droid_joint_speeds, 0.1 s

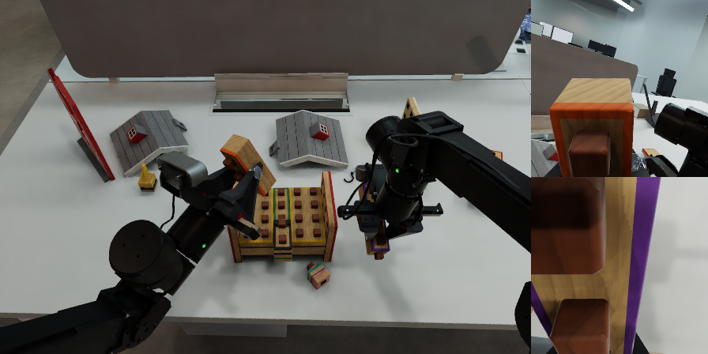R joints 17 115 99 -72 -5 13, 368 -172 95, 0 11 -99, 7 -99 -11, 31. L joints -35 86 37 62 2 -17, 361 46 289, 78 -58 24, -63 -72 29, 31. Camera -1 -1 701, 64 4 -77, 2 -100 -3

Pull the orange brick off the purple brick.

[0.00, 0.12, -0.03, -0.16, 0.08, -0.16, 1.00, 0.00, 0.00, 0.00, 0.00, 0.00, 0.00, 1.00]
